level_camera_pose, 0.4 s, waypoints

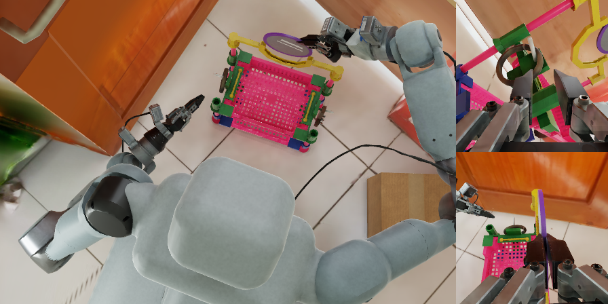R 176 1320 482, -74 63 25, 32 -1 95, 5. L -78 1566 403, 73 -6 69, 30 -87 -39, 21. Camera 1792, 0 99 16, 100 0 0
R544830371426563525532499595005 L480891351573494569530413461021

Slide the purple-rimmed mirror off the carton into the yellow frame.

R544833370426563525532499595000 L480891351572494569530413461021
